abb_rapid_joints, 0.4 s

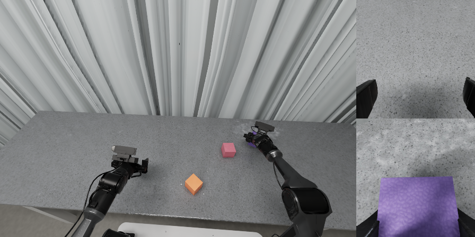R joints 1 105 -80 -38 36 56, 487 -358 79, 61 -31 -73, -44 -90 1, 55. L joints -11 57 -46 4 34 -10, 284 274 159, 76 -9 -64, -11 -99 1, 98. Camera -52 62 780, 70 4 -71, 5 -100 0
T_ROB_R: MoveAbsJ [0.7,104.6,-79.9,-37.9,36.5,56.3], vmax, fine, tool0;
T_ROB_R: g_MoveTo 54.6;
T_ROB_L: MoveAbsJ [-11.5,57.0,-45.5,4.4,34.0,-9.6], vmax, fine, tool0;
T_ROB_L: g_MoveTo 98.3;

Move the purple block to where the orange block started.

T_ROB_R: MoveAbsJ [0.8,105.2,-78.5,-40.2,35.3,58.8], vmax, fine, tool0;
T_ROB_R: g_MoveTo 41.8;
T_ROB_L: g_MoveTo 99.8;
